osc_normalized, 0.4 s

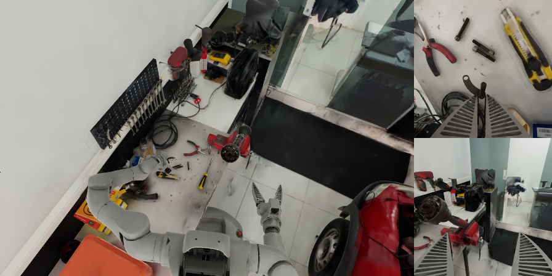R 359 -263 389, 94 -1 -35, 0 -100 1, 119. L 596 310 82, 53 -2 -85, -67 59 -44, 11. Camera -91 8 1562, 50 3 -86, 10 -99 2

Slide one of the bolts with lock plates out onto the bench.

[0.000, 0.000, 0.000, 0.000, 0.000, 0.000, -0.98, -0.006, 0.063, -0.159, 0.062, -0.036, 0.061, 0.99]
